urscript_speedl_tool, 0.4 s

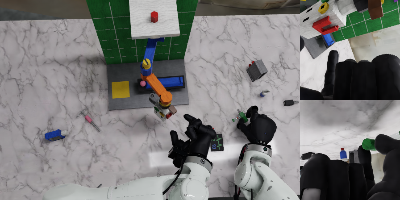R 334 1087 270, -48 66 58, -74 6 -67, 13, tips -11 -144 194, 1 -154 181, -30 -137 94, -13 -136 82, 2 -128 80. L 89 936 211, -68 47 56, 63 -1 77, 47, tips -44 137 190, -32 188 187, -29 139 86, -18 136 76, 1 130 70. Camera 1124, 0 96 29, 100 0 0

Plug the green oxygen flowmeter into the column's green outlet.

speedl(in_tool([-0.021, -0.002, -0.019, 0.00, 0.00, 0.00]), a=5) # right
rq_move(255) # right
set_thumb([0.000, 0.000, 0.000]) # right
set_index([0.000, 0.000, 0.000]) # right
set_middle([0.000, 0.000, 0.000]) # right
set_ring([0.000, 0.000, 0.000]) # right
set_little([0.000, 0.000, 0.000]) # right
speedl(in_tool([-0.027, -0.045, -0.008, -0.01, -0.70, 0.02]), a=5) # left
rq_move(118) # left
set_thumb([0.000, 0.000, 0.000]) # left
set_index([0.000, 0.000, 0.000]) # left
set_middle([0.000, 0.000, 0.000]) # left
set_ring([0.000, 0.000, 0.000]) # left
set_little([0.000, 0.000, 0.000]) # left
